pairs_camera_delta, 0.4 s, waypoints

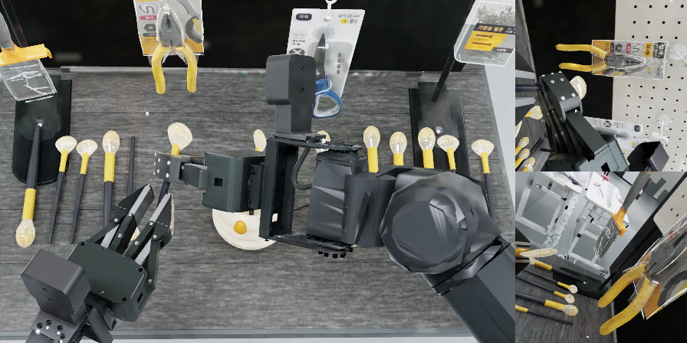R -94 -6 749, -81 -14 57, 58 -5 81, 7. L -113 38 745, 41 -77 48, 91 35 -21, 19. Camera 875, 3 -47 -88

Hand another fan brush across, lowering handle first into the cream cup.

R: position x=+0 y=+0 z=+0 grip=-7 | L: position x=-7 y=+7 z=-12 rotation rx=-0.2 ry=-0.1 rz=+0.0 grip=+2
